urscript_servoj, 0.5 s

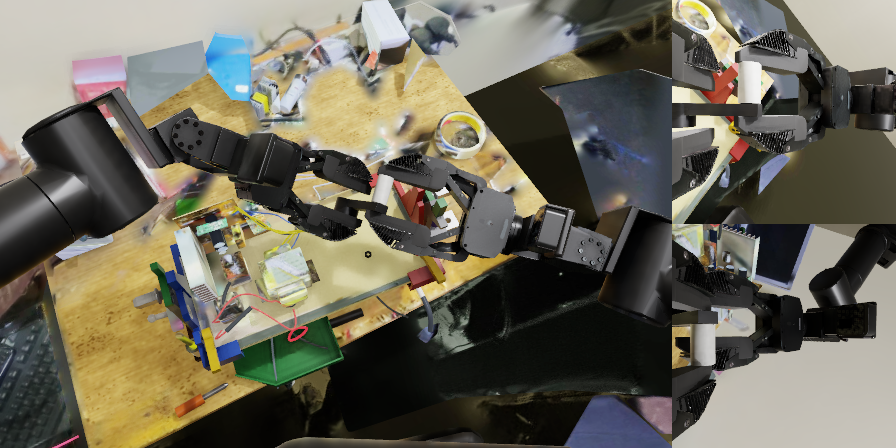R joints -30 -71 64 -112 -35 -32 5, 425 -87 276, 49 87 4, 81 -47 35, 47. L joints 90 143 79 -90 42 -11 -50, 429 -65 244, -21 -79 -58, -81 47 -35, 34. Camera 157 24 823, 40 -9 -91, -21 -98 0
servoj([-0.5315, -1.2439, 1.1219, -1.9523, -0.6110, -0.5655, 0.0937]) # right
rq_move(111) # right
servoj([1.5774, 2.4918, 1.3709, -1.5632, 0.7365, -0.1881, -0.8803]) # left
rq_move(148) # left

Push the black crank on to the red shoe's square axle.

rq_move(253) # right
servoj([1.5386, 2.3875, 1.3759, -1.6285, 0.7597, -0.1883, -0.9277]) # left
rq_move(145) # left
